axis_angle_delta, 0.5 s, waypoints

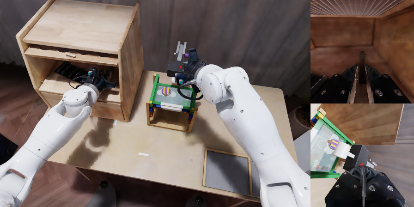R 615 -97 329, 72 40 -57, 50 28 82, 0. L 658 232 197, 95 -10 -30, -11 -99 -1, 14. Camera 84 -72 861, 55 9 -83, 15 -99 0

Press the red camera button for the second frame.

right position: -0.4 -0.5 2.1; rotation: -0.16 0.98 0.08 0.4; gripper: 4.0
left position: -1.0 0.0 0.3; rotation: 0.07 -0.56 0.82 0.5; gripper: 2.8
